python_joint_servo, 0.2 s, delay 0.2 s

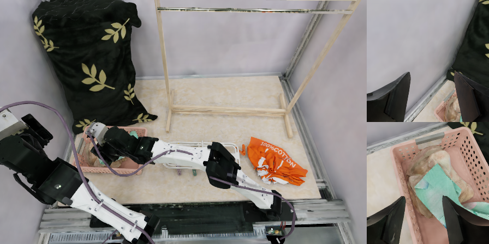R joints 72 139 128 -14 4 2, 218 337 164, 34 84 -43, 93 -38 0, 54. L joints 61 39 74 -35 20 1, 150 471 428, 75 66 0, 66 -75 0, 62. Camera -184 18 932, 56 0 -83, -3 -100 -2
right.servo_j([1.262, 2.427, 2.228, -0.242, 0.065, 0.034])
right.gripper.move(0.054)
left.servo_j([1.067, 0.685, 1.283, -0.603, 0.343, 0.021])
left.gripper.move(0.062)

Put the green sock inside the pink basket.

right.servo_j([1.261, 2.360, 2.211, -0.303, 0.065, 0.032])
right.gripper.move(0.055)
